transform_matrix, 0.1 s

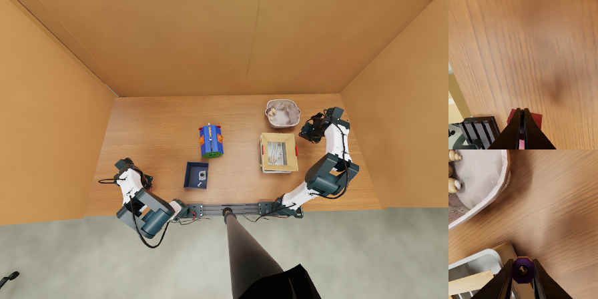R 384 -406 125, 34 13 -93, -46 -84 -28, 19. L 108 446 62, -22 19 -96, 92 -28 -27, 4. Camera 19 35 896, 35 -1 -94, -2 -100 0
right matrix: 0.819 -0.465 0.336 0.384 -0.529 -0.839 0.128 -0.406 0.223 -0.283 -0.933 0.125; gripper: 0.019
left matrix: 0.320 0.921 -0.222 0.108 0.940 -0.280 0.194 0.446 0.117 -0.271 -0.956 0.062; gripper: 0.004

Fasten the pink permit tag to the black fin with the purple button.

right matrix: 0.791 -0.418 0.448 0.394 -0.542 -0.818 0.193 -0.371 0.286 -0.395 -0.873 0.187; gripper: 0.000
left matrix: 0.332 0.906 -0.264 0.108 0.943 -0.325 0.071 0.446 -0.021 -0.273 -0.962 0.058; gripper: 0.000
